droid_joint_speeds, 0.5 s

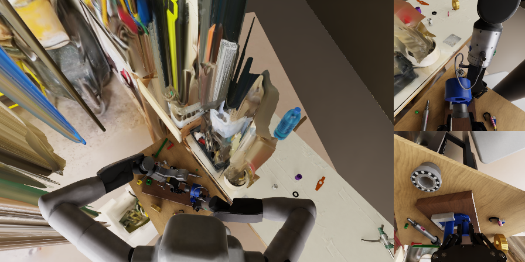R joints 56 40 -98 -121 -98 -45 35, 270 24 -5, 23 43 -87, -89 45 -1, 13. L joints -92 61 115 -112 -45 12 -47, 313 80 101, -12 -62 -78, -98 20 0, 35. Camera 37 12 1202, 47 2 -88, 5 -100 1

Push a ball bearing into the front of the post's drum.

[0.00, 0.00, -0.01, 0.02, -0.03, 0.01, -0.02, 1.00, 0.00, 0.00, 0.00, 0.00, 0.00, 0.00, 0.00, 1.00]
